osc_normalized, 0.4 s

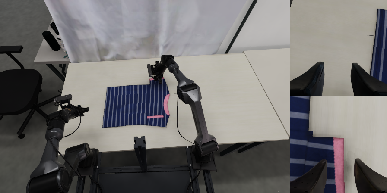R 523 -98 36, 18 28 -94, 98 7 21, 34. L 219 352 173, 57 9 -82, 15 -99 0, 37. Camera -175 -18 939, 51 0 -86, -4 -100 -2

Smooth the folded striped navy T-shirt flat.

[0.000, 0.004, -0.093, 0.005, -0.014, -0.001, 0.30, 0.000, 0.000, 0.000, 0.000, 0.000, 0.000, 0.24]
